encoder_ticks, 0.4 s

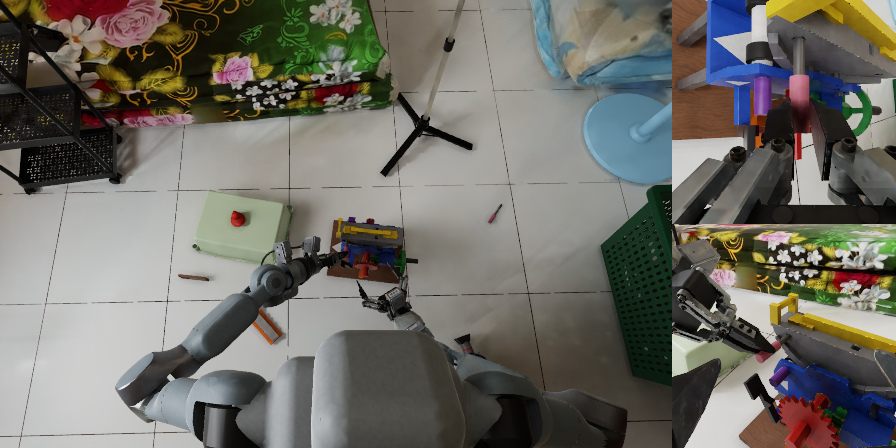R joints -74 38 -29 115 19 13 32, 337 -53 284, 84 48 -25, 51 -86 6, 100. L joints 57 -45 13 -104 -95 24 -14, 408 23 215, 42 -67 -61, -8 -70 71, 12. Camera 59 51 1515, 32 0 -95, 0 -100 0
1209,2476,1720,3358,2261,2192,2417,100,2702,1533,2191,862,969,2323,1883,12

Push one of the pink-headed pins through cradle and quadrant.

1209,2476,1720,3358,2261,2192,2417,101,2681,1532,2204,877,954,2315,1888,0
